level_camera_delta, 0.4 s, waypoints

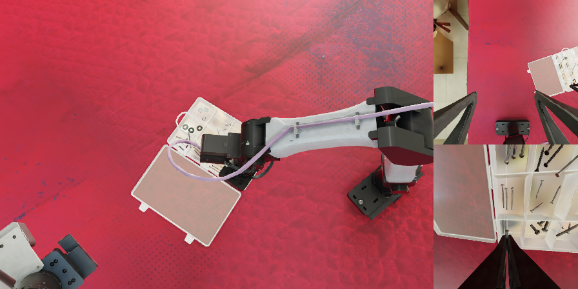R 50 873 181, -9 99 -7, 56 11 82, 2. L -273 625 -20, -26 90 35, 78 -2 63, 90. Camera 923, 0 96 29, 100 0 0

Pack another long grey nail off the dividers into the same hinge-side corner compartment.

R501500500501498498498 L500500500
